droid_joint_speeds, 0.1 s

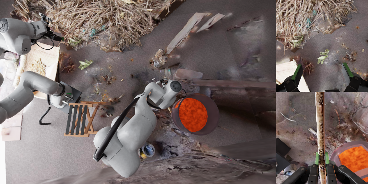R joints -10 -24 -8 -156 -4 131 -65, 354 -480 364, -1 1 -100, 78 -62 -2, 15. L joints 4 -63 6 -161 2 127 10, 353 412 561, 50 0 -87, -1 -100 -1, 91. Camera 91 -384 1424, 19 10 -98, 47 -88 0

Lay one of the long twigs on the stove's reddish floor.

[-0.21, 0.27, -0.32, 0.51, -0.09, -0.23, -0.15, 1.00, 0.00, 0.00, 0.00, 0.00, 0.00, 0.00, 0.00, 0.00]
